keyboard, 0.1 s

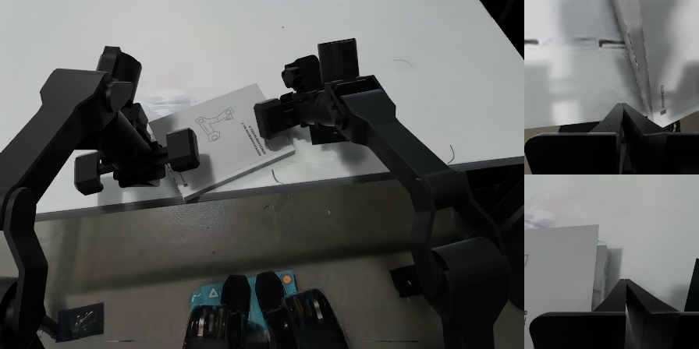R 47 595 582, -50 61 62, 83 15 54, 0. L -166 595 409, 19 97 17, 97 -21 15, 0. Camera 622, 1 81 58, 100 -2 0

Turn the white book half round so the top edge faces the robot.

R> d3 r1 s5 L> a5 r1 w5 q1 l1
